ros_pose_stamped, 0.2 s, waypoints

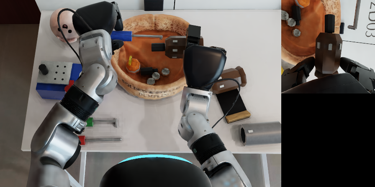R 441 -76 116, 77 13 -62, 62 7 78, 48, tips -17 55 129, -18 113 126, -50 44 58. L 442 87 159, 16 -32 -93, 99 1 17, 21, tips 8 70 122, 10 97 128, 46 41 54. Camera 1 3 849, 40 4 -92, 3 -100 -3
right_pose: {position: {x: 0.4408, y: -0.0758, z: 0.1155}, orientation: {x: 0.594, y: 0.677, z: 0.337, w: 0.275}}
right_gripper: {position: 0.0477}
right_thumb: {thumb_x: -0.0170, thumb_y: 0.0555, thumb_z: 0.1287}
right_index: {index_x: -0.0183, index_y: 0.1126, index_z: 0.1261}
right_middle: {middle_x: -0.0502, middle_y: 0.0439, middle_z: 0.0584}
left_pose: {position: {x: 0.4420, y: 0.0869, z: 0.1588}, orientation: {x: 0.701, y: 0.689, z: -0.056, w: 0.174}}
left_gripper: {position: 0.0208}
left_thumb: {thumb_x: 0.0081, thumb_y: 0.0696, thumb_z: 0.1224}
left_index: {index_x: 0.0101, index_y: 0.0973, index_z: 0.1285}
left_middle: {middle_x: 0.0461, middle_y: 0.0408, middle_z: 0.0543}

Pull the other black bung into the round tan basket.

right_pose: {position: {x: 0.4384, y: -0.0764, z: 0.1146}, orientation: {x: 0.617, y: 0.696, z: 0.289, w: 0.225}}
right_gripper: {position: 0.0000}
right_thumb: {thumb_x: -0.0170, thumb_y: 0.0559, thumb_z: 0.1286}
right_index: {index_x: -0.0184, index_y: 0.1131, index_z: 0.1261}
right_middle: {middle_x: -0.0502, middle_y: 0.0439, middle_z: 0.0583}
left_pose: {position: {x: 0.3993, y: 0.0843, z: 0.1523}, orientation: {x: 0.699, y: 0.691, z: -0.052, w: 0.175}}
left_gripper: {position: 0.0057}
left_index: {index_x: 0.0102, index_y: 0.0977, index_z: 0.1286}
